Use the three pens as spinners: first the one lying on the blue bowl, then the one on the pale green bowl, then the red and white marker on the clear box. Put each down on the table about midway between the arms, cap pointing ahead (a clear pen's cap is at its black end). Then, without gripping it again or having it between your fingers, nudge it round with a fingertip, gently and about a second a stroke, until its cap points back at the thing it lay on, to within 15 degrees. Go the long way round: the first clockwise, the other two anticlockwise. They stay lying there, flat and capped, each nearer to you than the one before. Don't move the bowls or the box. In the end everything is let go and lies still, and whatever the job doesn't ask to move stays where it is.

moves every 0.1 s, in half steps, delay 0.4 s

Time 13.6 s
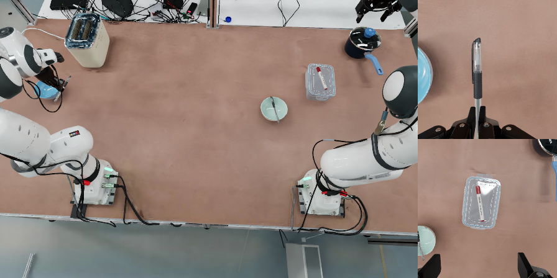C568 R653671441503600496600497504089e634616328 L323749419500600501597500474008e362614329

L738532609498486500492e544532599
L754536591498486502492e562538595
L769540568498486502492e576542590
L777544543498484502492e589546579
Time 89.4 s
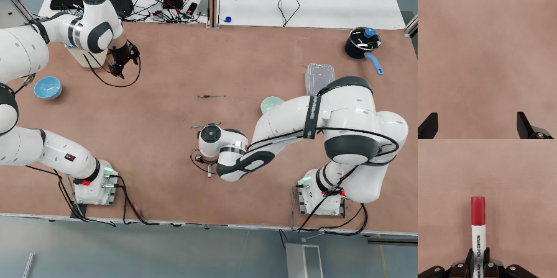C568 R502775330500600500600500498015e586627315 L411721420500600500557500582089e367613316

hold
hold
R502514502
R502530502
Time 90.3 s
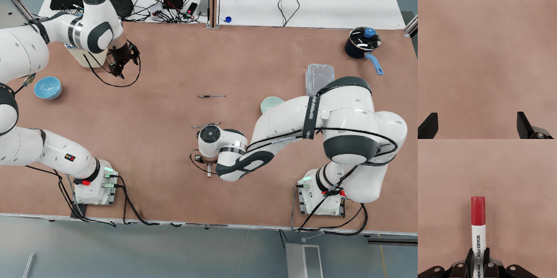C568 R503777330501600500600499498015e584628315 L411721420500600500557500582089e367613316

R492506501500500504519
R494502500500500504519
R494500500500500504510
R496466500
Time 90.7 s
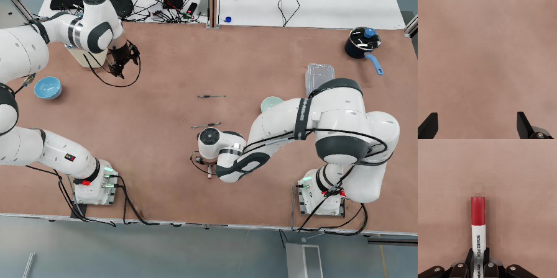C568 R503781330501600500600499498015e582630316 L411721420500600500557500582089e367613316

R496430500
R483422485
R475420468
R466444449
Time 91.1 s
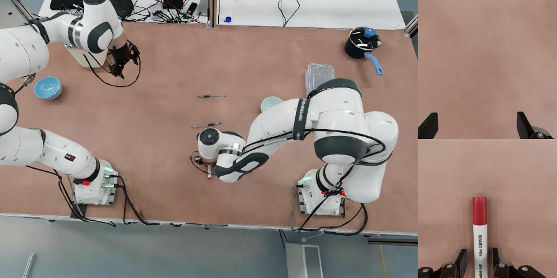C568 R502781330501600500600499498034e582630316 L411721420500600500557500582089e367613316

R459470437
R454498436
R453518440
R451534448
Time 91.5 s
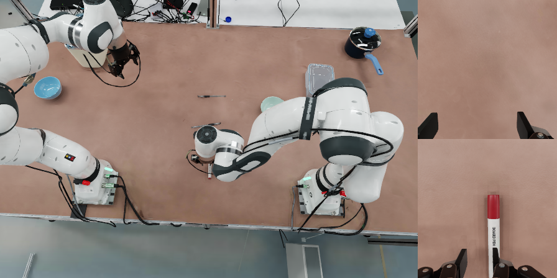C568 R496773328499600501600501498034e583629314 L411721420500600500557500582089e367613316

R454540456
R461536465
R486526477498500496467
R507514487498500496467
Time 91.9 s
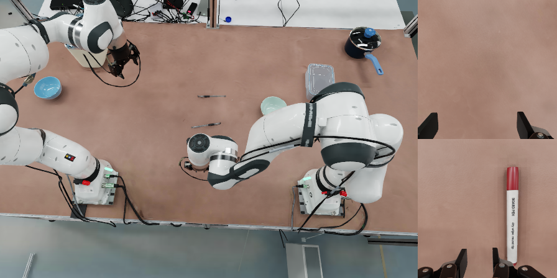C568 R490772318498600501600502498034e581630312 L411721420500600500557500582089e367613316

R521504492498500496468
R526498494498500498484
R528498494
R532498493
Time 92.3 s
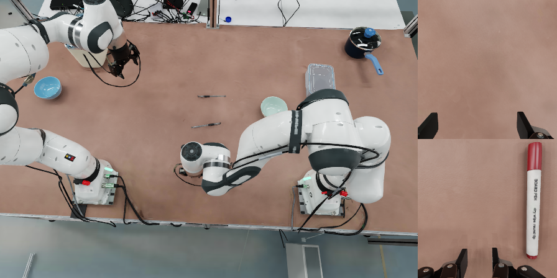C568 R486778315499600501600501498017e576634310 L411721420500600500557500582089e367613316

R530496494
R526492494
R522490494
R520488494
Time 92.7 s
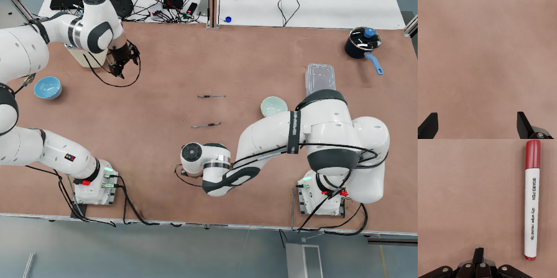C568 R487779315500600501600500498001e576635310 L411721420500600500557500582089e367613316

R518488495
R518488495
R518486495
R514486497
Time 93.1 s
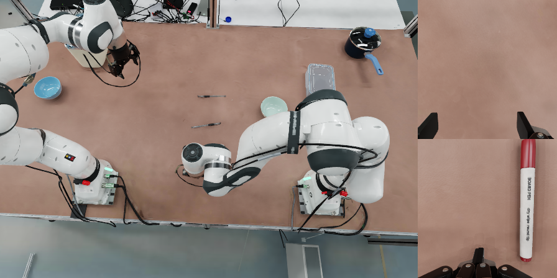C568 R488780315501600501600499499001e576634310 L411721420500600500557500582089e367613316

R510488499
R504492502
hold
R500502500
R502504498
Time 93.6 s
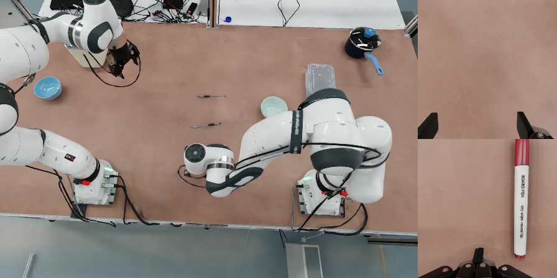C568 R490778314500600500600500499001e577633311 L411721420500600500557500582089e367613316

R504504498
R506502498
R504502500
R502500500
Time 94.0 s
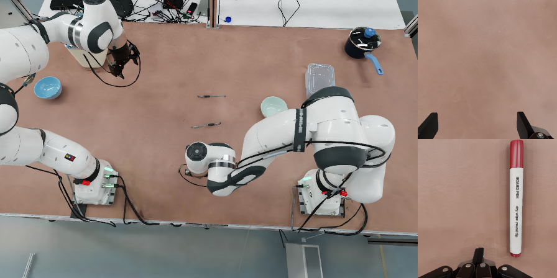C568 R491777314500600500600500498001e579632311 L411721420500600500557500582089e367613316

hold
hold
hold
R514502499
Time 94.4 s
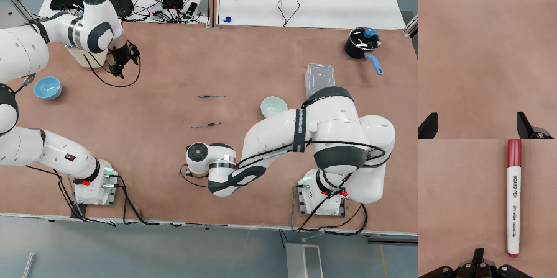C568 R492778314500600500600500498001e579632311 L411721420500600500557500582089e367613316

R528508500
R540512499
R548514500
R559508505500484500500
R567502510500468500500
R576498526500454500500
R584494539500448500500
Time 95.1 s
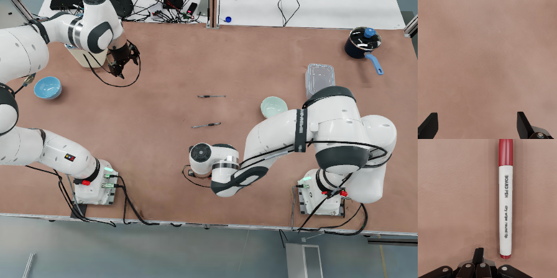C568 R496780314500600500600500498001e580631311 L411721420500600500557500582089e367613316

R565492537502458500500
R568492541502456502500
R569492538502452502500
R572494546500444502500
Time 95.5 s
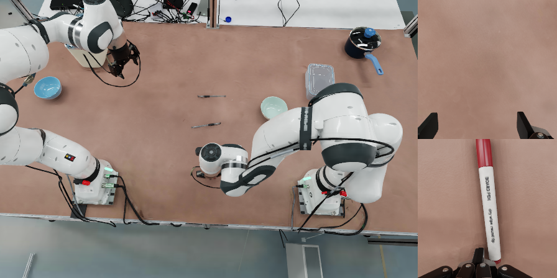C568 R506781316500600499599500515001e584628312 L411721420500600500557500582089e367613316

R575496556502442500500
R566496569502442500500
R558496575502442502500
R542496567500440502500
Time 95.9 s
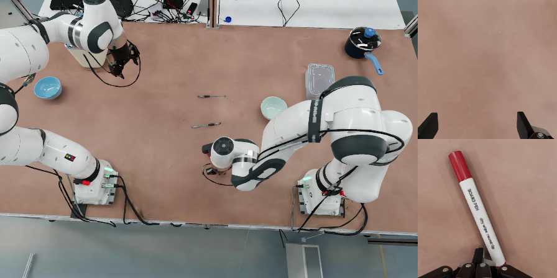C568 R517781321500600499593500537001e589625315 L411721420500600500557500582089e367613316

R529496558500440502500
R530486520502446500500
R531478487502456502500
R533474467502464502500
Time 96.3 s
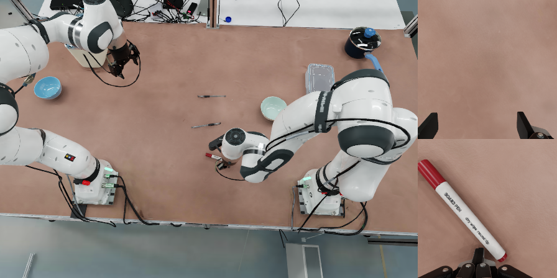C568 R527781332500600499579500562001e594623319 L411721420500600500557500582089e367613316

R531470463502470502500
R526472474502476502500
R515478489502452502500
R506484500500428502500
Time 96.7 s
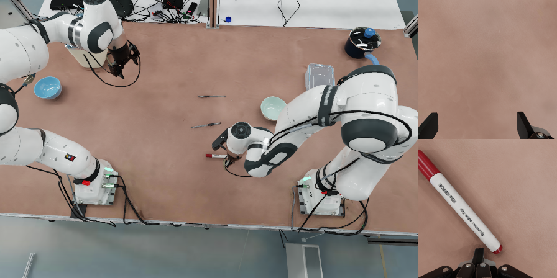C568 R532781333501600499563500578001e597622320 L411721420500600500557500582089e367613316

R493496509500440502500
R485504511500464500500
R479508510500482500500
R477510508500490500500
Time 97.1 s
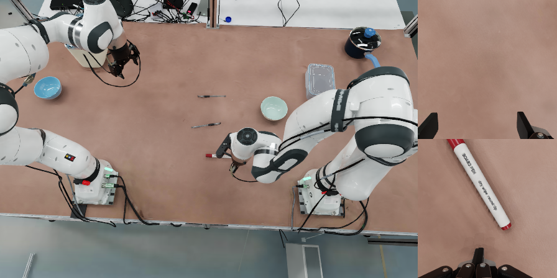C568 R536778328500600500545500590001e601619317 L411721420500600500557500582089e367613316

R477512508500492500500
R475514508498494500500
R473514508
R475514508
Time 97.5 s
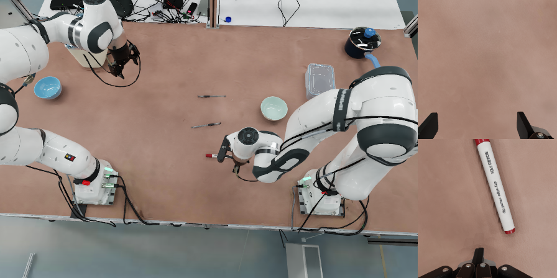C568 R536778329500600500532500595001e602619317 L411721420500600500557500582089e367613316

R475514508
R475514508
R475516508
R477516508
R485516507
R490512505
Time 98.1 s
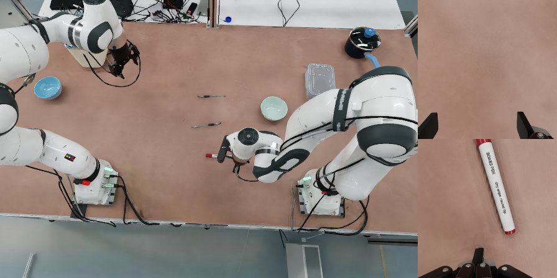C568 R535778329500600500531500595001e601619317 L411721420500600500557500582089e367613316

R496506502
hold
R502494500
R502492500
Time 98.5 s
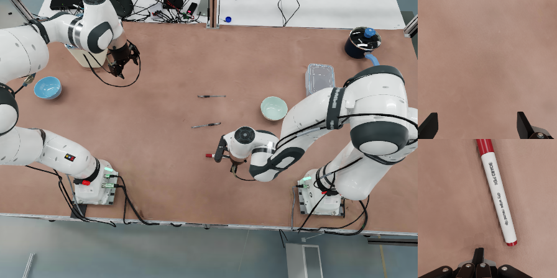C568 R532780330500600499530501595001e599621319 L411721420500600500557500582089e367613316

R500492500
R498494500
R496496500
R494496500
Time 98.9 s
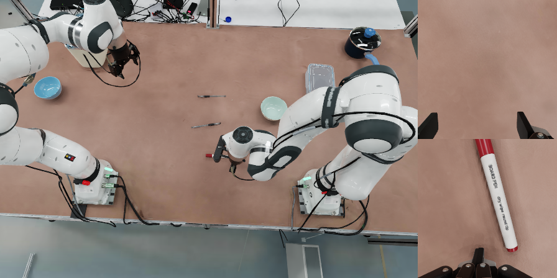C568 R532781330500600499530501596001e597621320 L411721420500600500557500582089e367613316

R494498500
R496498500
hold
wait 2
R504502520
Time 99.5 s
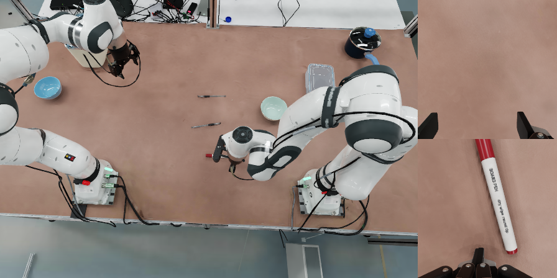C568 R531781330500600499529501596001e597621320 L411721420500600500557500582089e367613316

R507504540
R508506551
R509506555
R505508560500482498500
R501508562500466498500
R494510569498454498500
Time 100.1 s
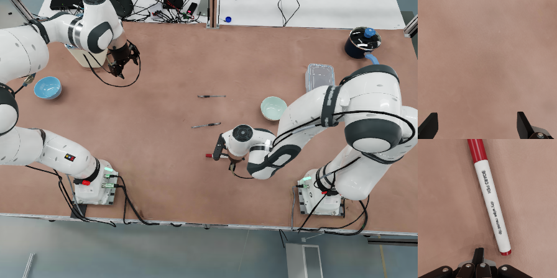C568 R531780334500600500530500595001e597622321 L411721420500600500557500582089e367613316

R490510575498448498500
R482510576498446496500
R474508572498446496500
R478508544498462496500
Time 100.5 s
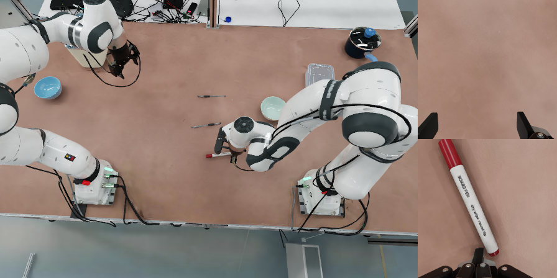C568 R532780344499600501517499598001e598622325 L411721420500600500557500582089e367613316

R473506534496462496500
R472504524496462496500
R474502520496466496500
R474500520498464496500
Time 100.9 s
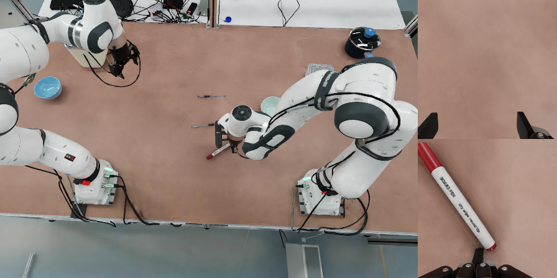C568 R529781357498600502491498600001e597624330 L411721420500600500557500582089e367613316

R477502516498464496500
R479502512496466496500
R486502505496476496500
R486502495496478496500
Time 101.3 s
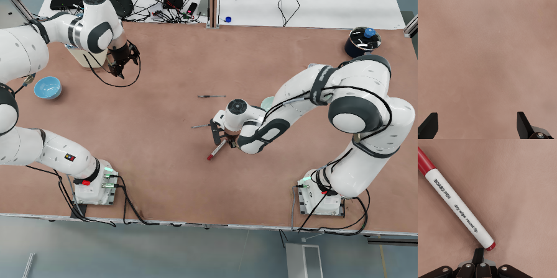C568 R526781362499600501474498596001e595626334 L411721420500600500557500582089e367613316

R485502487496476496500
R484500481496474496500
R482500479498474496500
R487500483498478496500
